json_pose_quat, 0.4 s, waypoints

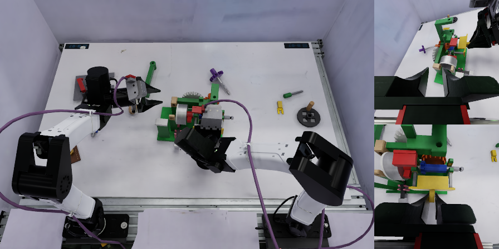R 282 -46 97, 86 -9 -50, -10 -100 0, 12. L 371 114 193, 27 -95 -17, -92 -20 -32, 34. Camera -155 3 955, 48 2 -88, 0 -100 -2
{"right": {"position": [0.282, -0.046, 0.097], "rotation": [0.026, 0.866, -0.041, 0.497], "gripper": 0.012}, "left": {"position": [0.371, 0.114, 0.193], "rotation": [0.298, 0.525, -0.558, 0.570], "gripper": 0.034}}

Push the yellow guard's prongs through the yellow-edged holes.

{"right": {"position": [0.295, -0.047, 0.097], "rotation": [0.026, 0.863, -0.042, 0.503], "gripper": 0.000}, "left": {"gripper": 0.035}}
